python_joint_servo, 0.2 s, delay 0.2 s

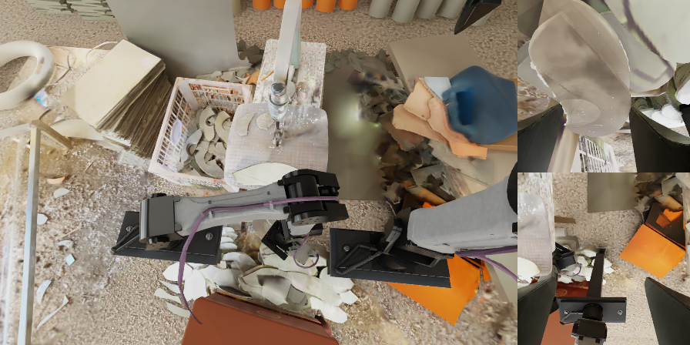R joints -12 86 111 -88 -6 -9, 272 -274 816, 46 2 -89, -2 -100 -3, 85. L joints -75 185 80 7 0 48, 84 18 115, -3 12 -99, -84 53 10, 64. Camera -75 0 1073, 38 9 -92, 9 -99 -5
right.servo_j([-0.208, 1.501, 1.939, -1.543, -0.107, -0.158])
right.gripper.move(0.085)
left.servo_j([-1.305, 3.222, 1.400, 0.118, 0.001, 0.829])
left.gripper.move(0.064)

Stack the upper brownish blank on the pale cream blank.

right.gripper.move(0.086)
left.servo_j([-1.423, 2.971, 0.829, 0.607, -0.012, 0.774])
left.gripper.move(0.057)
